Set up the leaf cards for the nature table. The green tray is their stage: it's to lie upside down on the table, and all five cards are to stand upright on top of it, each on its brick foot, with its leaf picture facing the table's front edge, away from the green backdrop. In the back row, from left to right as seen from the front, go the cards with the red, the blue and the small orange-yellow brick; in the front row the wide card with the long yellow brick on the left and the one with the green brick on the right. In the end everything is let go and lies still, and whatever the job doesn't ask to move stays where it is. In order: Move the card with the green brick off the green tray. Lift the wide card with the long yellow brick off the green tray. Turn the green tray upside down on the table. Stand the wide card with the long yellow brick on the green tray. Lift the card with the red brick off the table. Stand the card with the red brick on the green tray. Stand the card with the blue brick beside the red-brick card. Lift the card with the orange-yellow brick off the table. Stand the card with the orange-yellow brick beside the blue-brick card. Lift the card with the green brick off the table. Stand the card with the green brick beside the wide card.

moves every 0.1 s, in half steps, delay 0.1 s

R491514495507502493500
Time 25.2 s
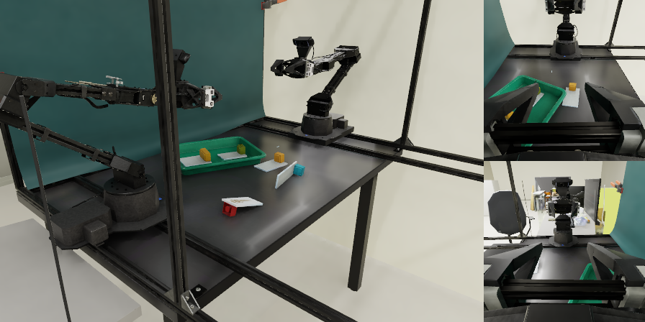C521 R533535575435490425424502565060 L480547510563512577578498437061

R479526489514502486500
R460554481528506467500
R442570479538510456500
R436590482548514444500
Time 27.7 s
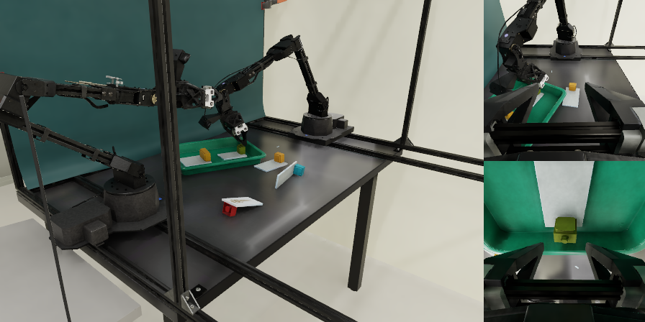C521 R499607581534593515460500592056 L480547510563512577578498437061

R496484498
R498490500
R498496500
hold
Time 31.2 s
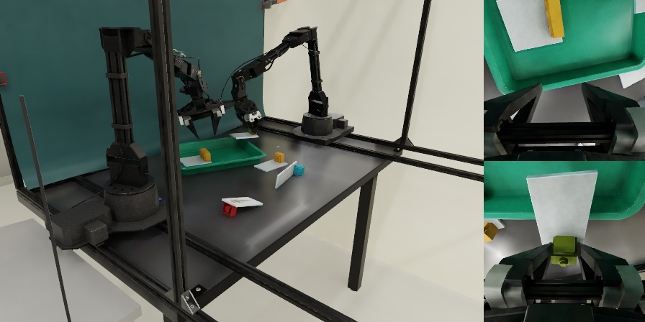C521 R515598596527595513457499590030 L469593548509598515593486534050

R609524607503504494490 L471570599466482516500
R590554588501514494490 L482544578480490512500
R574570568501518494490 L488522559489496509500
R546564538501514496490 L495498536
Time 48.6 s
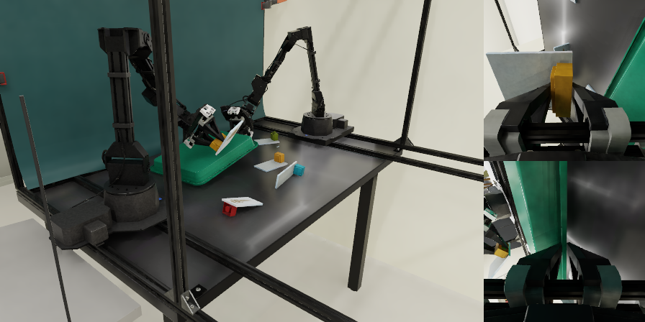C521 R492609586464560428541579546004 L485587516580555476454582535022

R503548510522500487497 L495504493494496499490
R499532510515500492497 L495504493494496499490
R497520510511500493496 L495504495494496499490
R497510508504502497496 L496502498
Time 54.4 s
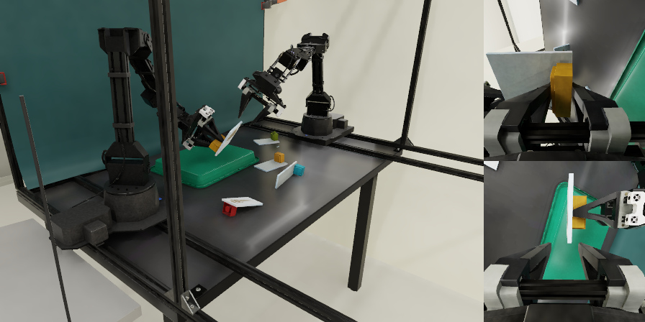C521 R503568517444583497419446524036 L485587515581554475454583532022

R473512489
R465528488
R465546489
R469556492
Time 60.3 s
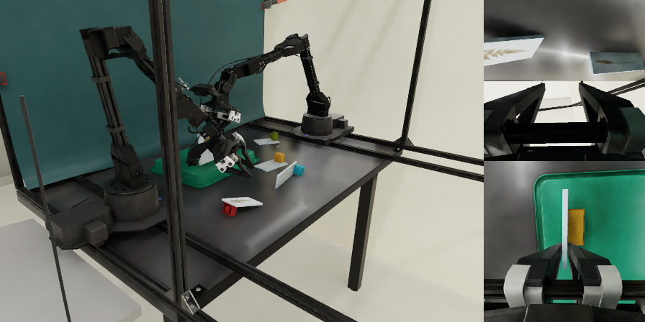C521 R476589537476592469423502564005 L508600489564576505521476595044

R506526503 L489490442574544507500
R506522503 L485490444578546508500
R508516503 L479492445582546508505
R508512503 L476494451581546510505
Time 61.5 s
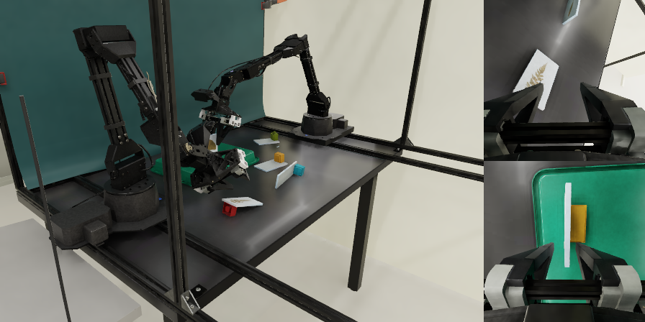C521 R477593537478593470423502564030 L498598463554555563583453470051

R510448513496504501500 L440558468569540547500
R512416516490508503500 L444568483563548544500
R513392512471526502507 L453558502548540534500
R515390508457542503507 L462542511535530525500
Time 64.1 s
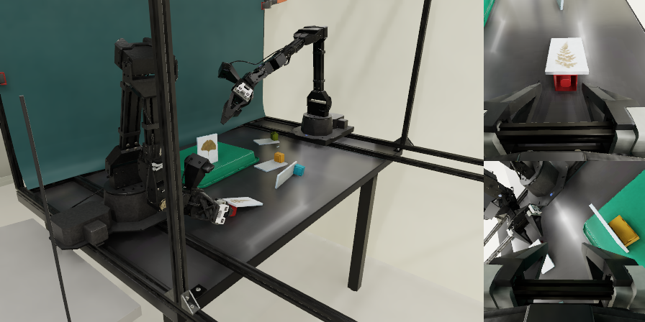C521 R488570526443548434476567570044 L490615464560543568575501433053

R571560447424540494496 L525516511
R577556467424544492500 L518510502
R579552500429548491495 L513504496
R576552524433548489500 L511502495
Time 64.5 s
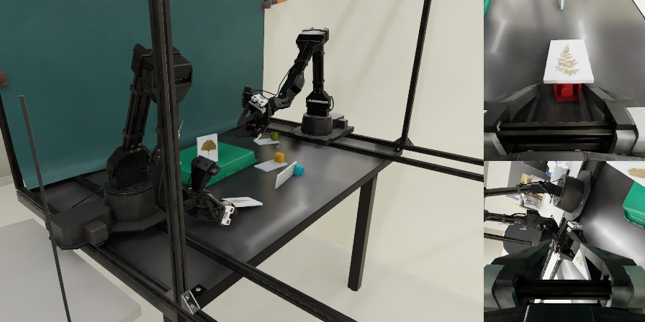C521 R501576517426516435494595531040 L493617466560544567574502433053

R560544536450536494500 L508500497
R544538536468526498500 L508500497
R521532527488514500500 L506500497500498498492
R506530519500506500500 L507502495499498496492
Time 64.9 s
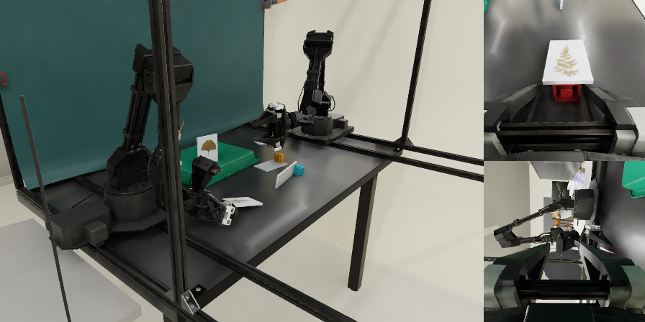C521 R510579521415501447499600504039 L493617466560543567574502433050

R500526512506502501500 L504502497500500498490
R499526508508500499500 L504500497500500498494
R501528506508500499500 L502500498500500500460
R501528506508500499500 L502500498500500500460
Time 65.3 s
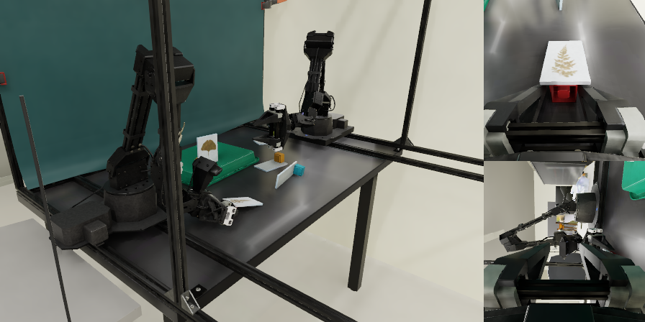C521 R511579522415501447499600503039 L494617466560543568575501433031

R499522506506500499500 L502500500500500500471
R499510504 L500502500500500500471
R500506502 L500490500500500500471
L500480500
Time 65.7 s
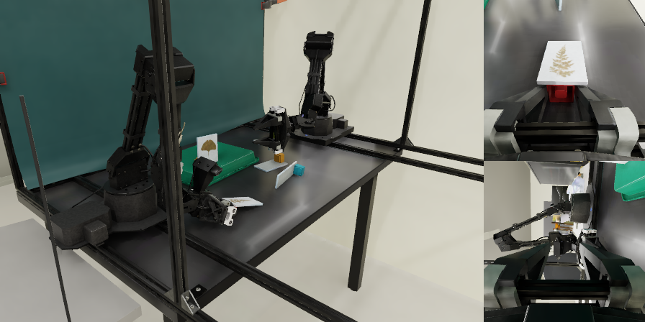C521 R511582523415502447499600506039 L494617466560543568575501433031

L503456510504496499490
L503438525509490495490
L501424559517474492490
L499420587524462489490
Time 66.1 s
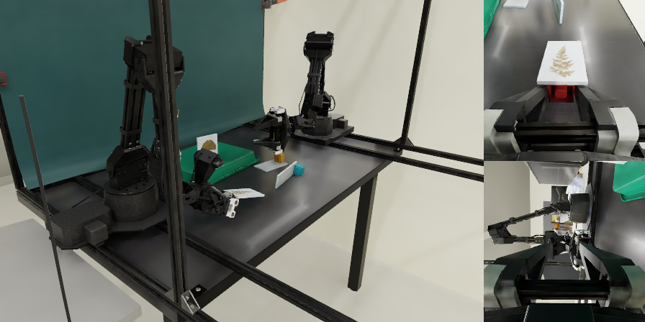C521 R511582523415503447499600506039 L495608469557538573578504437031

L498418611528454483490
L501416617531452482490
L501422615528458483490
L502426607526464485490
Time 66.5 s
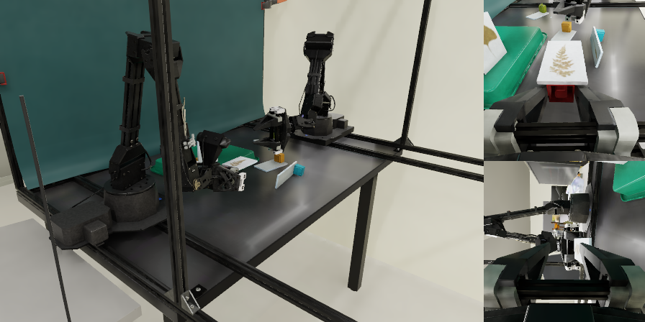C521 R511582523415503447499600506039 L494594489536519591592506462031

L502444581519474490490
L503460559513482494490
L506478529507492495490
L506486513
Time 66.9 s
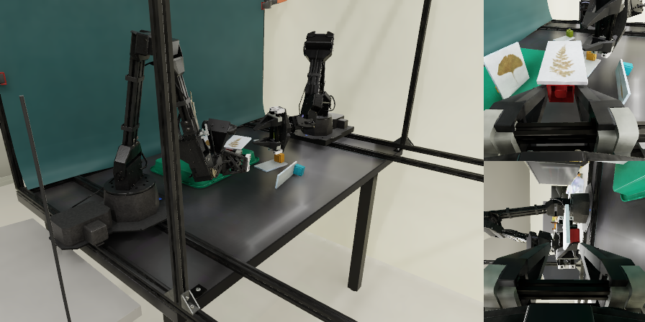C521 R511582523415503447499600506039 L494588500524510596597505475031

L508492503
L506492501
L506494503
L506494501
L504494501
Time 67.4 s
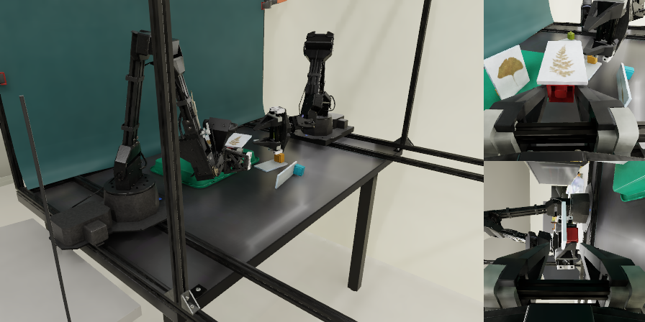C521 R511582523415503447499600506039 L494587501524509597597505475031

L502496500
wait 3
R490498497
R485498490498502502500
R470494482496504503500
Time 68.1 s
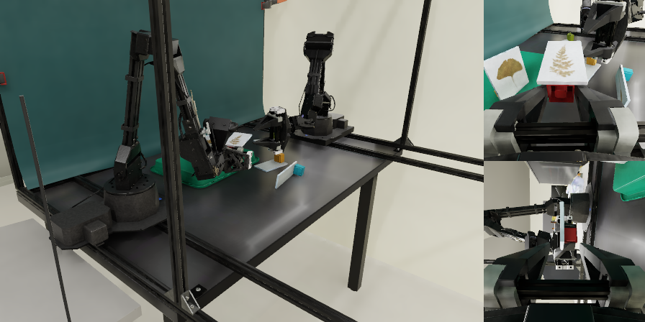C521 R510582522415503447499600506039 L495587501525509597597504475031

R457492474495504505500
R455490474496504503493
R459490477498502504493
R472492484498502502494
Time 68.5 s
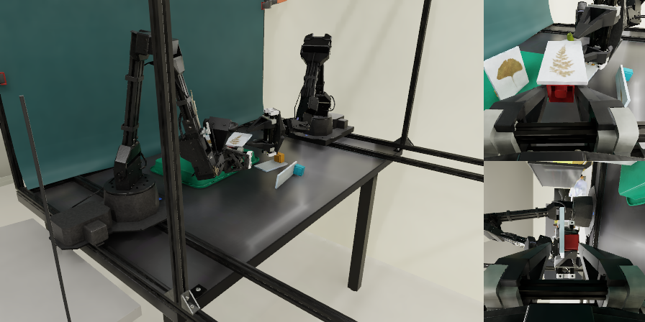C521 R504582519414500449497600505033 L495587501525509597597504475031

R483492488
R491492493498500500494
R493494495498500500495
R493494495498500500493
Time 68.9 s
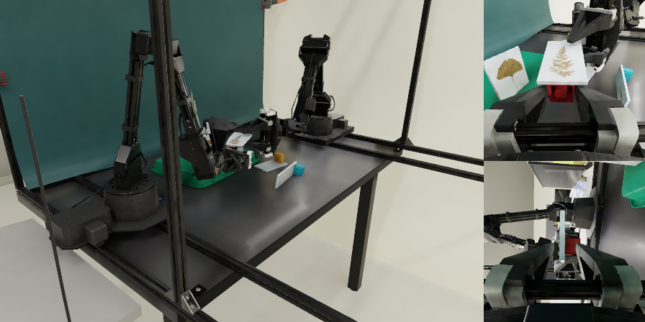C521 R502582517414500449497600505027 L495587501525509597597504475031

R494492497498500500495
R494494497498500500492
R494492497498500500494
R494492497498500500492
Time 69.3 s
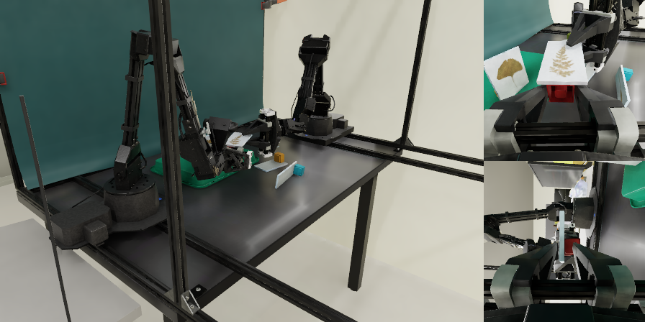C521 R502582517414500449497600504018 L495587501525509597597504475031

R496494498498500500494
R498496498498500500485
R498496498498500502487
hold
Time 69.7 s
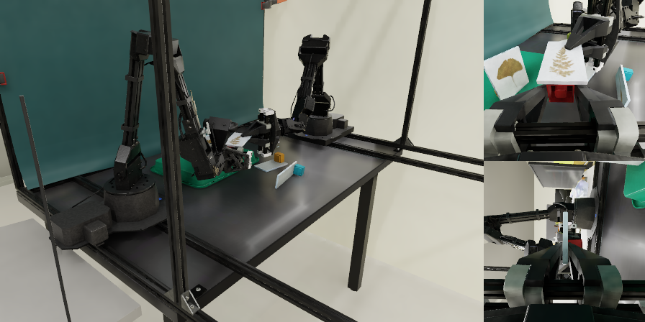C521 R501581517414500449497600504004 L495587501525509597597504475031

hold
L500500498500500502514
L500500498500500502511
L498500498500500500520
L500500498500500500512
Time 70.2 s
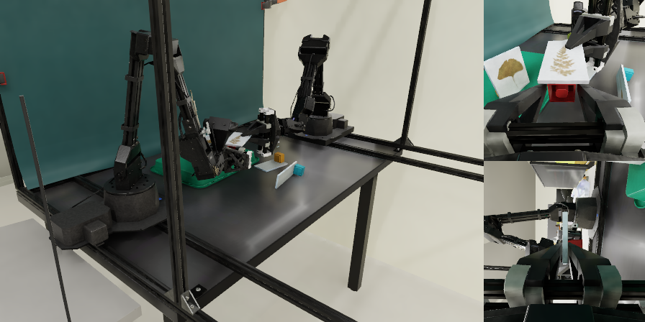C521 R501581517414499449496600503004 L495587501524509597597504475045

L499498490500500500507
R500504502 L496498481
L491498461499500496500
L487498444497498494500
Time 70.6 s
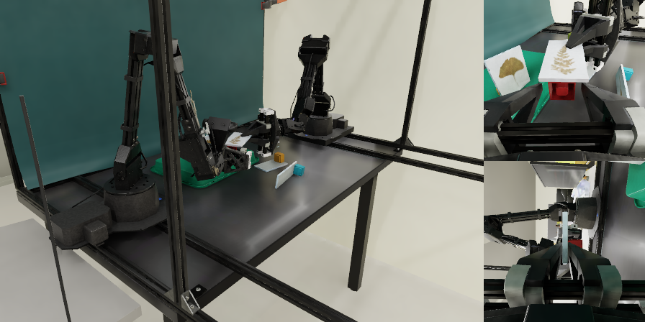C521 R501581517414499449497600503004 L494587498524509597597503476052

R486490502511500505497 L487504446487494476500
R471480504519500512497 L485510456479488461500
R435452504537498523497 L491518475469478444500
R407426502550496533497 L498526484462474431500
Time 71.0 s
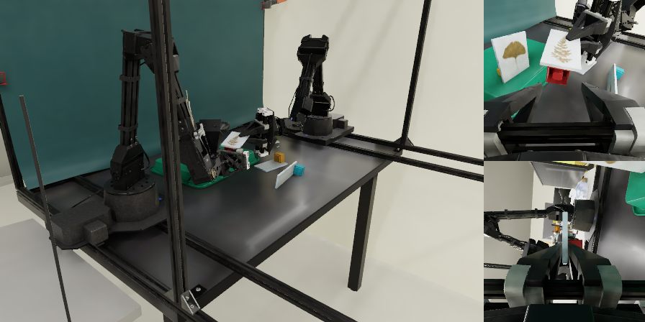C521 R497581517415500448490598517004 L492588490520515597596479484052

R386406496561488530497 L504530488459470424500
R374404492567482525497 L507532491461468424500
R378420493571474513497 L515532494463466425495
R383436499574468505497 L518532500463464425495
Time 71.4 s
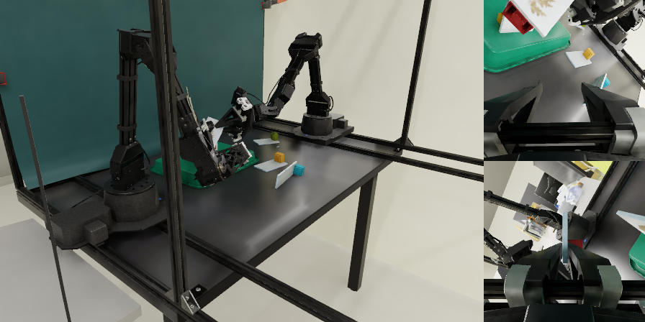C521 R475571516420513441473580554004 L494593488513531594575434511050

R395462521576464502497 L526530505465462425500
R400480542576462502497 L531530510465462425500
R409514569578460506497 L540526517467460423500
R417540582580456506497 L546524522469460424500
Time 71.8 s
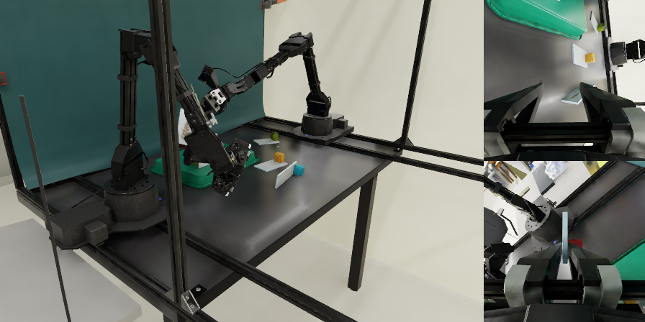C521 R457569522434543438455543578004 L499597489509545589529414541047

R436548589570452503497 L553518525471460424500
R452550593568450501497 L559516524471460426500
R472548579555454499497 L566514521471460426494
R485550567543460497497 L568514519469460426494
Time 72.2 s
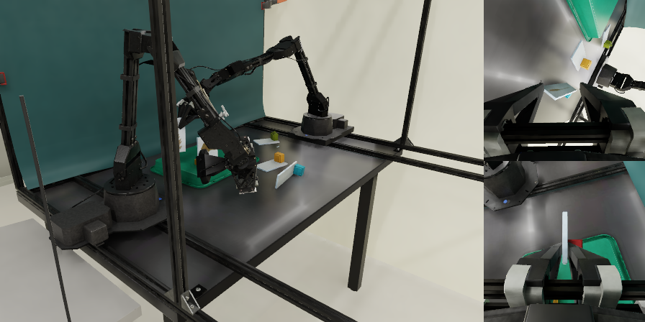C521 R447580539452568445431509572004 L509599493512556582474422557045

R495536538523474497497 L570520523465458427495
R500524514508486497497 L573522525463458429500
R502504498 L568526537462460435500
R503492494 L567530543463462439500
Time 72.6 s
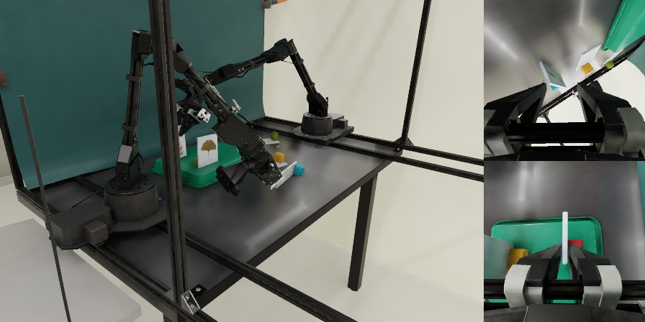C521 R446588545459575448423502564004 L521603497519566573430457557040

R503486492 L551526541472470452500
R503486492 L536520533480478467500
R503490494 L522510519488490482500
R503488494 L513504508495498491500
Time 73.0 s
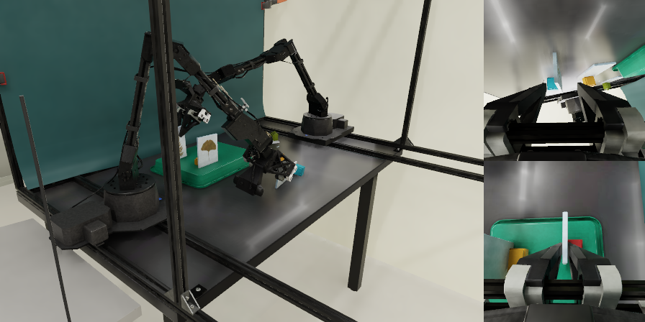C521 R446588544459575448423502563004 L527606503523571567415482549040

R503490494 L506500503
R501490496 L506500501
R498490498 L504502501
R498490498 L504502501
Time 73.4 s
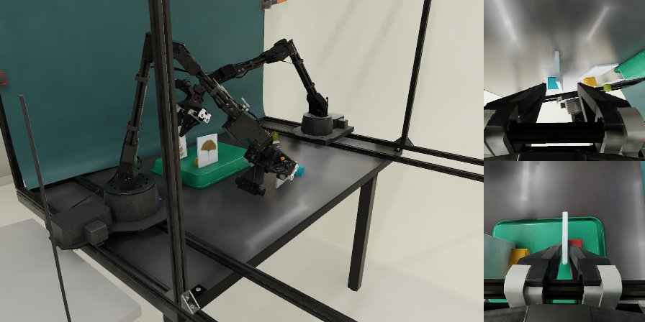C521 R447587544460575447423503563004 L527606503524571566415483549040

R500492498
R500492500
R500492500
R498492500
R500496500
R500496500
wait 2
R500496500
R500496500
hold
R500496500
hold
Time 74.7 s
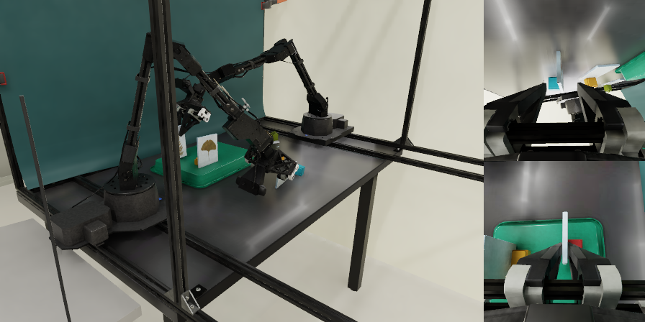C521 R446587544460575447423503563004 L528607503525571566415484549040

hold
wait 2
L503506506
L508512513498498500500
L515524526
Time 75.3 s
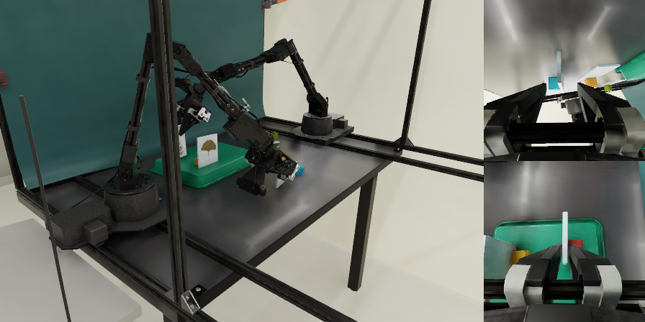C521 R446586544459574447423503563004 L529607504524571566414484549040

L520532535496498498500
L518532535498500498492
L516530530498500498492
L510520519500500500494
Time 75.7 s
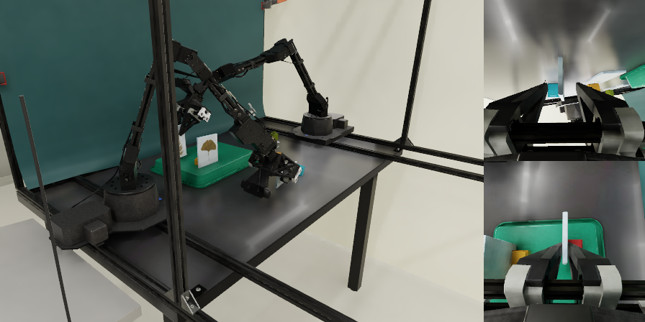C521 R446586544459574447423503564004 L531613510525572565414485548033

L507510511
R500508500 L503506504500500500495
R500514500502500500497 L504502502500500500495
R502526502 L500502502500500500493
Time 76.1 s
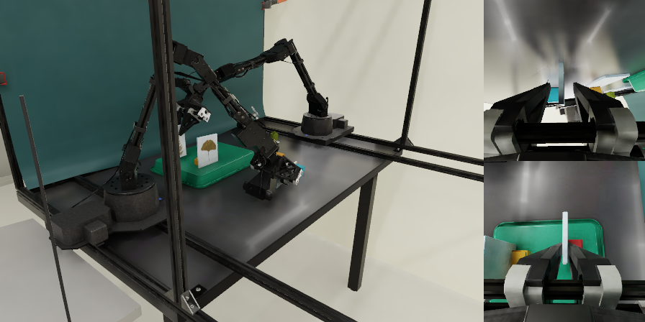C521 R446586544459574447423503564004 L532615511524572565414485548027

R502536502504500499497 L502500500500500500495
R502534500 L500500500500500500492
R504532501 L500500500500500500494
R504532499 L500500502500500500492
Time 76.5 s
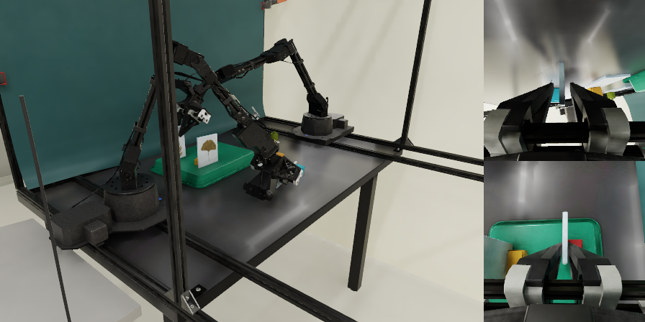C521 R446588545458574448423501564004 L532615511524572565414485548018

R504530499 L500500502500500500495
R504528499 L500500502500500500485
R504528497 L500500500500500500487
R504528499502500496514
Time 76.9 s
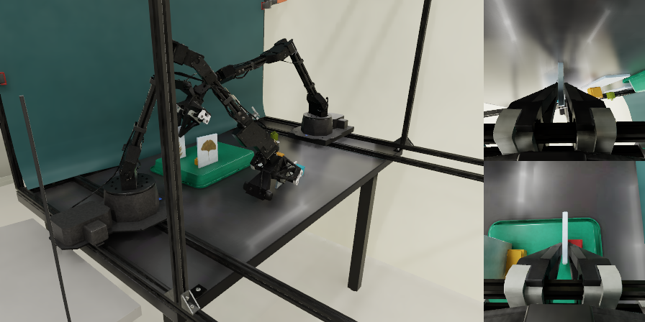C521 R446588545458574448423501564004 L532615511524572565414485548005

R504528497502500496510
R504526497501500496524 L500488500
R504518499501500496517 L500476502
R505502507500500498510 L496456512505508505497
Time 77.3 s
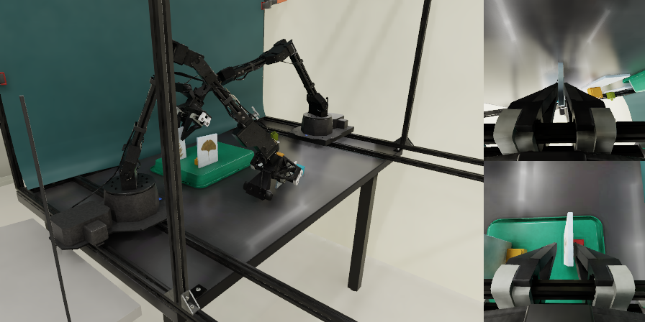C521 R446591544459575448423501564029 L532615511524572565414484548005

R508492513 L491436523509516509497
R523470525 L478432546521532525497
R533444539500502500500 L462442562529542538497
R557432558504502499500 L452450573536552549497
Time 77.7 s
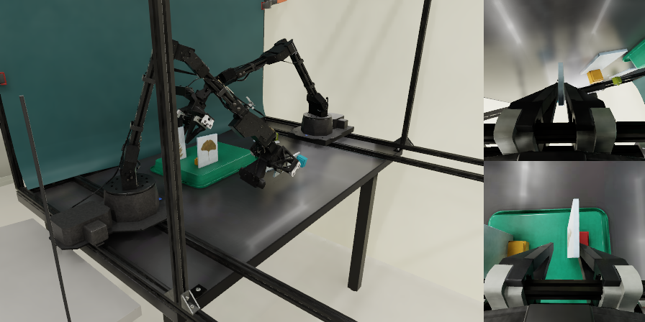C521 R451591546461577449422503563030 L530605518526568568428467560005

R574438572511504495500 L450454576539556555497
R600458583515504490506 L452446575541558558497
R616474587520504488506 L452442573543560560497
R626490591522504487507 L454430573545558560497
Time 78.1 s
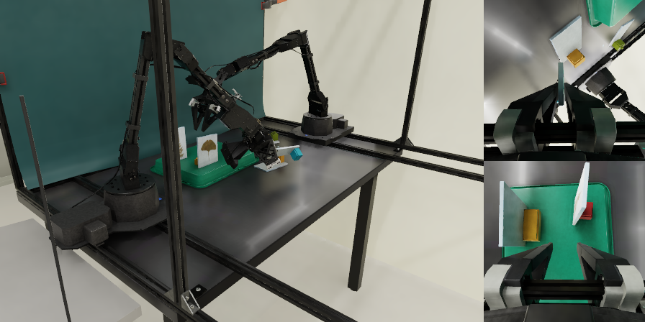C521 R468585559466583457423502564035 L522597531529561574470432567005

R630502589524504485500 L452422573546556562497
R632512585524506483505 L448412574547556560497
R637522578525506481500 L442406577545556560497
R639530568525506479505 L426410577539560559497
